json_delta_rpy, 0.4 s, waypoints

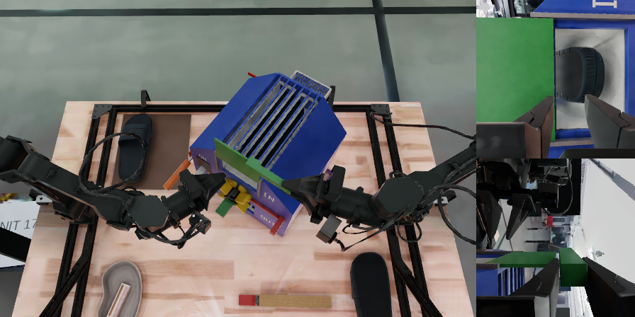R -56 -89 389, 29 96 0, 1 0 100, 16. L -1 45 285, 59 -81 -9, -6 6 -100, 23. Camera -299 -2 1020, 43 1 -90, 1 -100 -1

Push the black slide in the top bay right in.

{"right": {"position": {"x": -0.2, "y": 0.0, "z": -10.7}, "rotation": {"roll": 0.1, "pitch": 0.1, "yaw": 0.0}, "grip": 0.06}, "left": {"position": {"x": -0.7, "y": 3.1, "z": -7.5}, "rotation": {"roll": -10.7, "pitch": 14.2, "yaw": 2.3}, "grip": 0.30}}
